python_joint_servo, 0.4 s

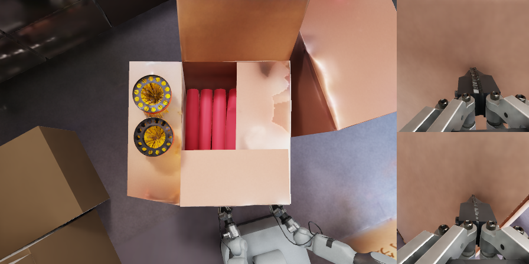R joints -60 58 -43 71 13 21 39, 363 -62 432, 86 35 -37, 47 -82 32, 0. L joints 76 -76 -3 -67 -45 -34 -9, 425 209 434, 93 8 -35, 22 -89 40, 0. Camera 723 268 1794, 8 -2 -100, -24 -97 0
right.servo_j([-1.045, 1.013, -0.750, 1.232, 0.220, 0.364, 0.672])
right.gripper.move(0.000)
left.servo_j([1.332, -1.326, -0.059, -1.165, -0.784, -0.585, -0.157])
left.gripper.move(0.000)

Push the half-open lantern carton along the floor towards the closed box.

right.servo_j([-1.035, 1.001, -0.743, 1.241, 0.234, 0.361, 0.653])
left.servo_j([1.330, -1.329, -0.050, -1.194, -0.769, -0.555, -0.193])
